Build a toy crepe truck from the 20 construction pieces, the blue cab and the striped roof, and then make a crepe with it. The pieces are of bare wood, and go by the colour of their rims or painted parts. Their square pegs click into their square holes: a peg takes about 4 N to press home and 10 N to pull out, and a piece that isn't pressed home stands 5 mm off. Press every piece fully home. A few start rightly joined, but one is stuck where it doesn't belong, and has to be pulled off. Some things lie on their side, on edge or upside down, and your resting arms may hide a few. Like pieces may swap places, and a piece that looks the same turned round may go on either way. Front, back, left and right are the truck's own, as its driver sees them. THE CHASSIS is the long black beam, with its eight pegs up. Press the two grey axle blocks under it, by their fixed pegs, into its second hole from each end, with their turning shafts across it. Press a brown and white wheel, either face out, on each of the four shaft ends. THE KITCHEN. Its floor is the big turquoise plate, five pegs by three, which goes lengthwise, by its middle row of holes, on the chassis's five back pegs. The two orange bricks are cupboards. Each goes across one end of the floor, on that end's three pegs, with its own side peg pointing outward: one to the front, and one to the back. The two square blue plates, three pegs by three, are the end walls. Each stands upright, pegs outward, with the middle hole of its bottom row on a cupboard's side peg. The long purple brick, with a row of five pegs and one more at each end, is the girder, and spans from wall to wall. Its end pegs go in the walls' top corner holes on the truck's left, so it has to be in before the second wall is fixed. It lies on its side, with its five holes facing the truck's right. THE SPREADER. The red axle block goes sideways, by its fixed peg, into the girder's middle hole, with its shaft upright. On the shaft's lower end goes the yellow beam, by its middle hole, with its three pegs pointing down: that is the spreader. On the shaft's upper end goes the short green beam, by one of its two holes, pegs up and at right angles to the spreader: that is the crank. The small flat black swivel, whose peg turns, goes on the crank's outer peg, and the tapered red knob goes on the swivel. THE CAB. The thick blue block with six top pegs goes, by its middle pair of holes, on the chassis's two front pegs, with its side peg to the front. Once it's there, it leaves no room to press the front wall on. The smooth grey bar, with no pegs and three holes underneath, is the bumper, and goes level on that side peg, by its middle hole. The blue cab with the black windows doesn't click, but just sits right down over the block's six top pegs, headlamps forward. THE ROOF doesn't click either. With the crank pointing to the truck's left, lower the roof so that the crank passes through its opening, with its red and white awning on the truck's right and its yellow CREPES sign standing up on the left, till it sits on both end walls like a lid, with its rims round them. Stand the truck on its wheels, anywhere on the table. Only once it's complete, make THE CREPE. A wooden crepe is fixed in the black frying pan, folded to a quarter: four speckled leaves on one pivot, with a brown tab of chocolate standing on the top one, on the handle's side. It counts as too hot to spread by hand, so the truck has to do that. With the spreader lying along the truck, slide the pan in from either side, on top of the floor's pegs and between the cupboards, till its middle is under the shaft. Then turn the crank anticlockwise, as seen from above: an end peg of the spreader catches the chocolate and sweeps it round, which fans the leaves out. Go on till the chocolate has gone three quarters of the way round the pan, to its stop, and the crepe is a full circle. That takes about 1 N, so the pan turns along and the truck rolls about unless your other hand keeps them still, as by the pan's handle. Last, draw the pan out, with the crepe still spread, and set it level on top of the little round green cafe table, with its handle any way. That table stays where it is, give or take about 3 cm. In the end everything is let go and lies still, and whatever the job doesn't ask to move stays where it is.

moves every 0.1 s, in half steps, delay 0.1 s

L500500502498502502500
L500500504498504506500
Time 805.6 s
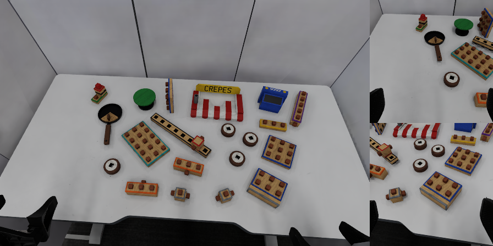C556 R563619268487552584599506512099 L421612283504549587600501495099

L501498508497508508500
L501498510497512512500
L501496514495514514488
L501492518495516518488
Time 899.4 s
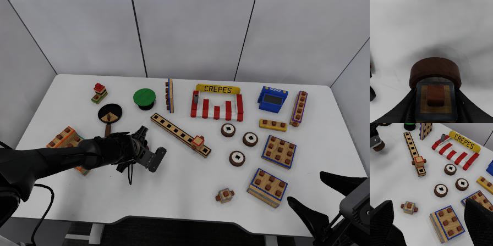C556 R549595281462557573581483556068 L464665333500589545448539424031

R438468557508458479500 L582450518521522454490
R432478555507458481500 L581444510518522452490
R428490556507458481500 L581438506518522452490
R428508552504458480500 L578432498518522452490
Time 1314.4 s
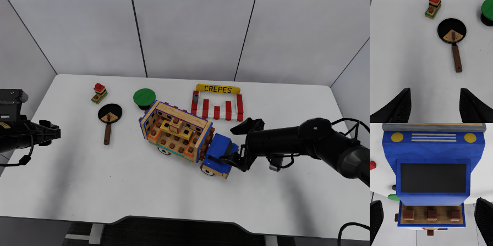C556 R528637320437572530461504408089 L413618328499578562600505496046

R527478480509482481500 L495526573498514500500
R525480484510480479500 L494528575498514500500
R527482486512478479500 L494536583498516500500
R531484486512478477500 L494540585498516500500
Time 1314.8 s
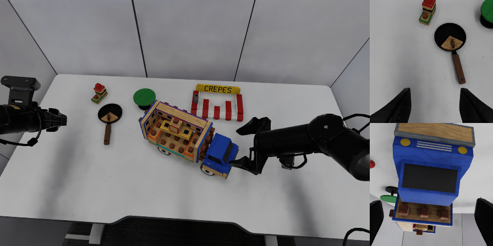C556 R533634317441576527471511405089 L412623340504580560599505487046

R533484485514478475500 L494542585498516500500
R533484485514478473500 L492544583498516500500
R537482487514478473500 L492544581496514500500
R537482487512478473500 L492544581496514500500
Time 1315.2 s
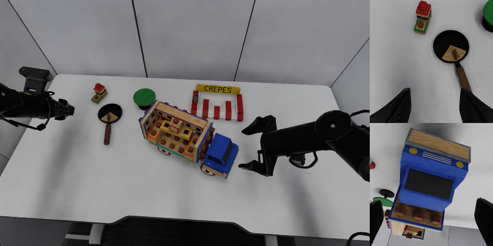C556 R538633315448582525483519403089 L411631353509582557597505478046

R539484487512478473500 L494542581496514498500
R537484487512478473500 L494546581496516498500
R537484487514478473500 L496548577496516498500
R535484487514478473500 L497552572494516498500
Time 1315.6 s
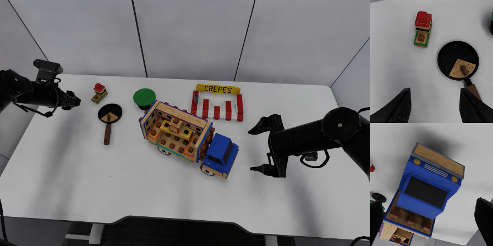C556 R543631314456587524498526403089 L410638367513583555595505470046

R535484487514478475500 L499554570494516498500
R535484487514476475500 L497556570494516498500
R533482487514476475500 L497556568494516498500
R537480487516476471500 L499560564494514498500
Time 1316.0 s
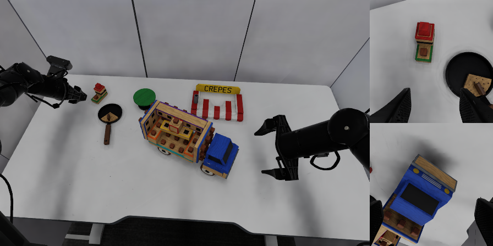C556 R548629312464590525512531406089 L410646380517584551592505462046

R541480487516474469500 L501562562494514498500
R535482489514478473500 L502552548494512498500
R539478489514476471500 L505552540496512498500
R543476487516472467500 L507554536496510498500
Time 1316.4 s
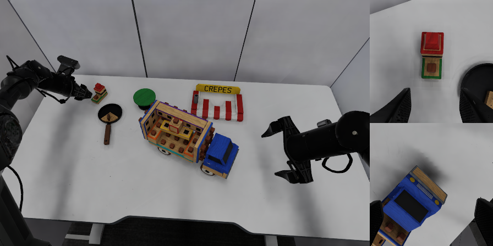C556 R554627310474592528528535411089 L409656390520585548589504455046

R549474484519468462500 L510552531496508498500
R551474484521466460500 L512548525496506496500
R551478484521466460500 L513540517496506496500
R551482482519466462500 L515534515498506498500
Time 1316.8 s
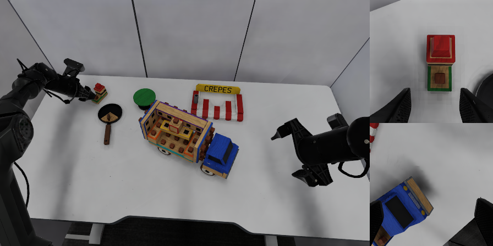C556 R561623308485593533548536420089 L408664395522586546588504453046

R549482482517468461500 L515522509
R551480484519468460500 L516512503
R551478486519468460500 L514504501
R551476486519466460500 L514500501
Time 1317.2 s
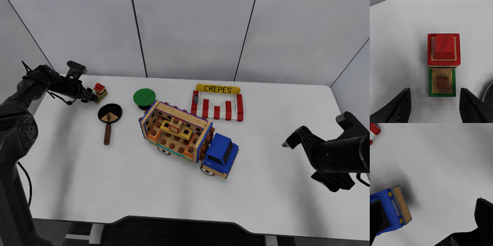C556 R568621304496592539568531433089 L408667396522586546587503452046

R553476490521466462500 L514500501
R554474492523466464500 L514500501
R552474492525466464500 L512502499
R550474492523466464500 L508502499
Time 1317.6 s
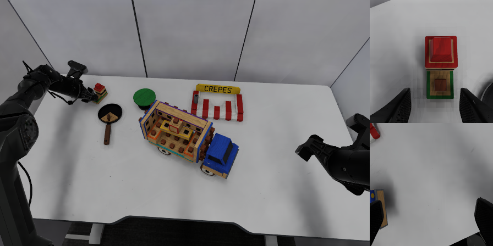C556 R575618302504588547584523450089 L409667396523586546587503451046

R534480495518476473500 L502502498
R528482496516480475500
R526482496514482477500
R524482498514484479500
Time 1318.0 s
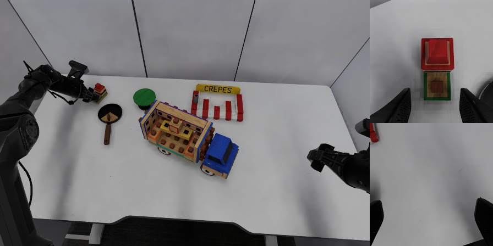C556 R581616300510583555592513464089 L410667396523586546587503451046

R522482498512486479500
R518484499513488481500
R516486499511490483500
R516486499511490485500
